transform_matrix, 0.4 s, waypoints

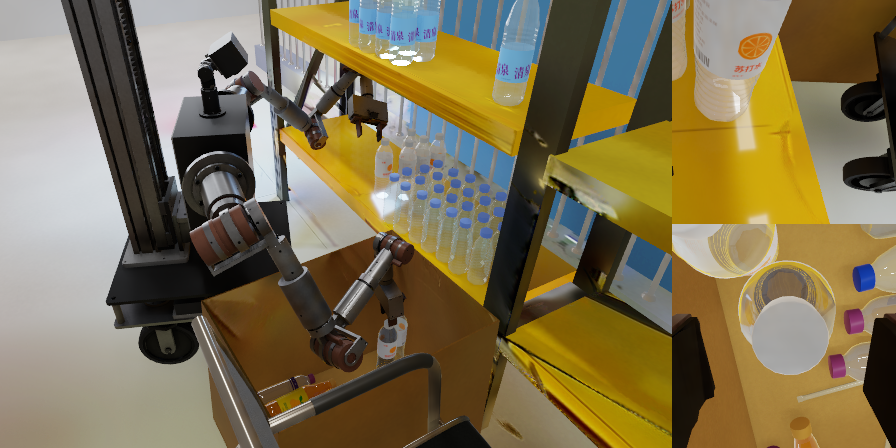R 416 -261 260, 13 2 -99, 17 -99 1, 49. L 459 321 584, -9 -83 -56, -94 -12 33, 72. Camera 109 -1308 1332, 11 82 -56, 99 -14 0
right matrix: 0.977 0.166 0.133 0.416 0.165 -0.986 0.017 -0.261 0.134 0.005 -0.991 0.260; gripper: 0.049
left matrix: 0.340 -0.936 -0.088 0.459 -0.549 -0.122 -0.827 0.321 0.764 0.329 -0.555 0.584; gripper: 0.072

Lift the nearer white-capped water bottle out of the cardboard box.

right matrix: 0.977 0.170 0.126 0.420 0.169 -0.985 0.014 -0.259 0.126 0.008 -0.992 0.230; gripper: 0.048
left matrix: 0.217 -0.960 -0.175 0.444 -0.491 0.048 -0.870 0.298 0.844 0.275 -0.461 0.604
